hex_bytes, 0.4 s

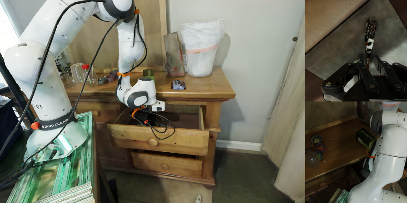R -58 586 705, 0 100 0, -63 0 78, 30. Camera 353, -5 47 88, 99 10 0

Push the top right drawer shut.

7FD7FB800800800800A7D
